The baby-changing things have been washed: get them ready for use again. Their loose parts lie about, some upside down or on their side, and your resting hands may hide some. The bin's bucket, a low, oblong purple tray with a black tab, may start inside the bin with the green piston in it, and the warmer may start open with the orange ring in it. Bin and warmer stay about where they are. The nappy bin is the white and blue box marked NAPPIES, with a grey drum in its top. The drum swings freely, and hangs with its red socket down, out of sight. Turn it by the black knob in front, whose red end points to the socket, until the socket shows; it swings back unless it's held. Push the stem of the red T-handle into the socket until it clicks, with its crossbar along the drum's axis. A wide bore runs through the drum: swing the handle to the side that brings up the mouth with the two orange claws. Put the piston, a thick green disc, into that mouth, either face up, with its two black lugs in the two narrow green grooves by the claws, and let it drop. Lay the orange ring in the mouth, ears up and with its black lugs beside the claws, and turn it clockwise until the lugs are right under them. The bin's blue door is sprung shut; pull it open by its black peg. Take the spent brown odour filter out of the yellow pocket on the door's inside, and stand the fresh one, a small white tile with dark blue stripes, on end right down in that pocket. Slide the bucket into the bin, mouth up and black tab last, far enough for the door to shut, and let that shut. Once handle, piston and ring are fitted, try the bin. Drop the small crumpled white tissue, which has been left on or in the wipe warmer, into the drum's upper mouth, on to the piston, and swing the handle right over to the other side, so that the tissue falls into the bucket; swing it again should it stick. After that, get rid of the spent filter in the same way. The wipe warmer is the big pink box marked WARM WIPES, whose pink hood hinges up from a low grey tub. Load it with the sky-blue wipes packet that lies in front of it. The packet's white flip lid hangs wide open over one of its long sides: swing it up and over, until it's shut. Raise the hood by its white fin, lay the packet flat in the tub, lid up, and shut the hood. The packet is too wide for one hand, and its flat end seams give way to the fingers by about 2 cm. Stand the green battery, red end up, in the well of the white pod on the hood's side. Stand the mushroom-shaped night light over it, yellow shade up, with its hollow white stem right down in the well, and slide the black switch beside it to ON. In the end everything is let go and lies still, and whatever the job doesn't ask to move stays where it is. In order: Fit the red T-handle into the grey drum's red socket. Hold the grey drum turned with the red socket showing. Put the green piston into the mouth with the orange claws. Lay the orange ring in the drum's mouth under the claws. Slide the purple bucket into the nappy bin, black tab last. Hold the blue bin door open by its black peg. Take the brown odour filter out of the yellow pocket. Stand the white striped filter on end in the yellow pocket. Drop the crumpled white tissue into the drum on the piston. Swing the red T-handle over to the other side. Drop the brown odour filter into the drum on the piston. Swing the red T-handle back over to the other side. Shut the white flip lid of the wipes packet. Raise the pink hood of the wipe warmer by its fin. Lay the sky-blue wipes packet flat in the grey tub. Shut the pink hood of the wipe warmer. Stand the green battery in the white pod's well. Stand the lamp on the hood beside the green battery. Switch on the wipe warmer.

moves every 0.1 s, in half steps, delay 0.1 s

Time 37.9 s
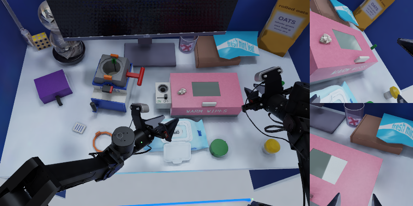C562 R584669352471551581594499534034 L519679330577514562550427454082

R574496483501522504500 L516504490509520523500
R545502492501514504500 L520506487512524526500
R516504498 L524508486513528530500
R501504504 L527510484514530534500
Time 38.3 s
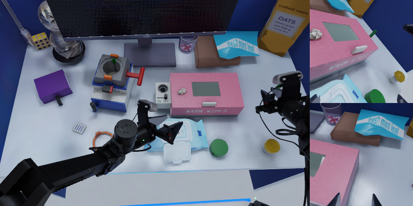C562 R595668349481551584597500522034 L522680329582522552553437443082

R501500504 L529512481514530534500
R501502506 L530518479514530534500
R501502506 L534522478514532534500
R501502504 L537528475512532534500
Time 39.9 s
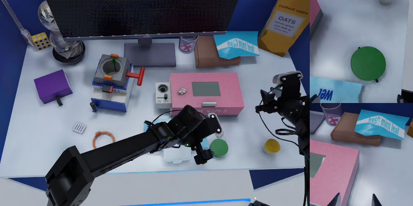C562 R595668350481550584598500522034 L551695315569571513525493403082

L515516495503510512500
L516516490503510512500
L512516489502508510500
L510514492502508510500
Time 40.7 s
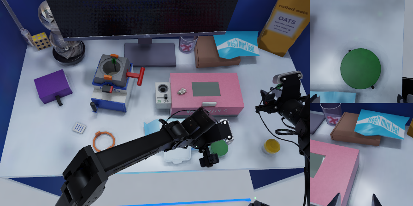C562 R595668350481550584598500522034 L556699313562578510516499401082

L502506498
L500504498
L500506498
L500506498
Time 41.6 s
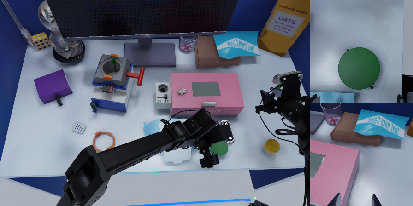C562 R595668350481550584598500522034 L556700313561579509515500401082

L516520500500504500500
L529534502502506500500
L527534500500506498500
L525524501500506498500
L526514504501506496500
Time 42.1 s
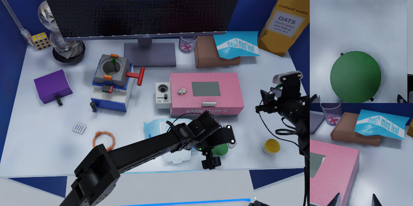C562 R595668350481550584598500522034 L559706313560579508513500401082

L523516503501506496500
L518514500500506498500
L516508500
L510504498
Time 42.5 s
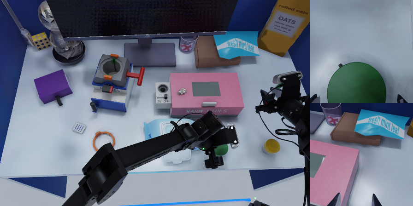C562 R595668350481550584598500522034 L563709314561579507510501400082

L509508496
L512510497
L512510497
L510508498500502498500
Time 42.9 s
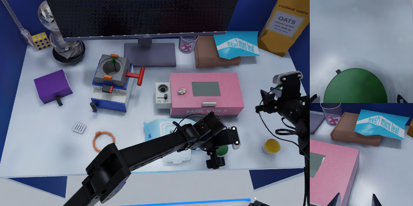C562 R595668350481550584598500522034 L565711314561579506509501400082

L506502499
L506498501
L504496501
L504496499
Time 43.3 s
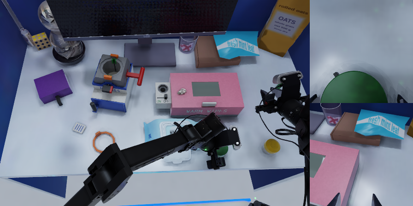C562 R595668350481550584598500522034 L565712314561579506509501400082

L502498500499502496467
L502498500499502496467
L500498500500500498479
L500498500498500500488
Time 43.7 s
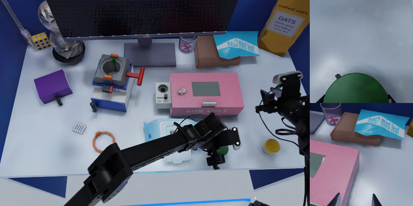C562 R595668350481550584598500522034 L566712314562578506508501400062

L500498500500500500488
L500498500500500500488
hold
hold
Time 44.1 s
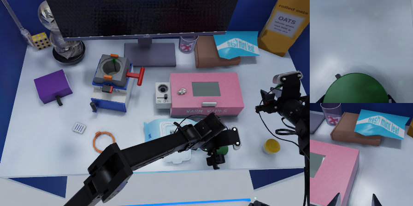C562 R595668350481550584598500522034 L566712314562578505508500400062

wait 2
L497468503
L493438506
L477416517500496498490
L463408529
L448424540500494500490
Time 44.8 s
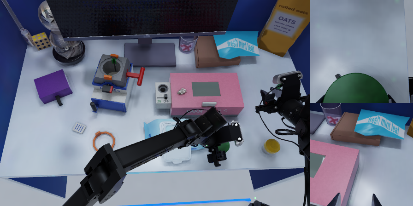C562 R595668350481550584598500522034 L564702315562578506509500400062

L442438542500494502490
L441450540500492502490
L441456538500492500490
L453466529500494500490
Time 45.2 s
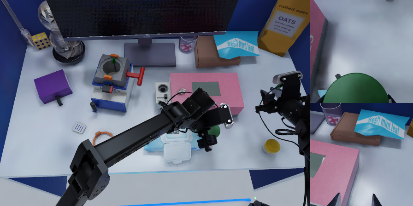C562 R595668350481550584598500522034 L553691325561578510515500401062

L451472527500492500490
L445474531498490500490
L440470536500488500490
L459478528500492500490
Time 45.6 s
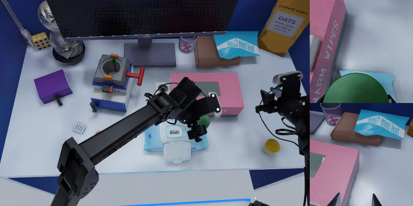C562 R595668350481550584598500522034 L544686331561578513521500402062

L458482524500492502490
L451482527500490502490
L439474538500486500490
L454480531500488500490
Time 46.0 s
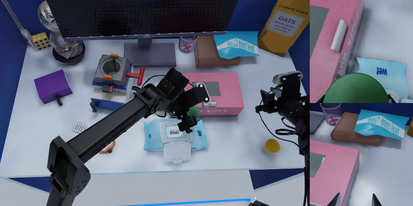C562 R595668350481550584598500522034 L535682337560578518528500404062

L455484527500490500490
L450484526498488500490
L437478539500484500490
L453484529500488500490
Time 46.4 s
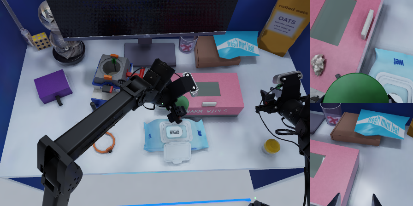C562 R595668350481550584598500522034 L526679344558578522536500407062

L456486524500490502490
L451484527498488502490
L437478539500484500490
L453478529502488500490
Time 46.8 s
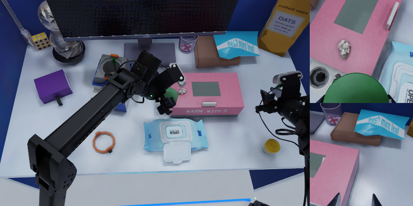C562 R595668350481550584598500522034 L516677350556579527543500410062

L459480526500490500490
L453480529500490500490
L437480541500486500490
L451490529498488502490
